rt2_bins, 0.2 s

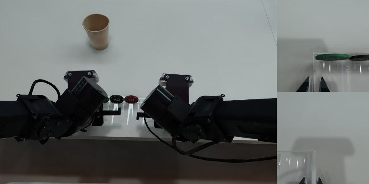R 244 -73 19, 55 6 -83, -2 -100 -8, 15. L 248 125 23, 55 -9 -83, -1 -99 10, 14. Camera -38 2 608, 50 1 -86, 2 -100 0

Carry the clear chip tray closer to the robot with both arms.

0 127 128 133 127 129 128 193 127 128 133 128 128 128 195
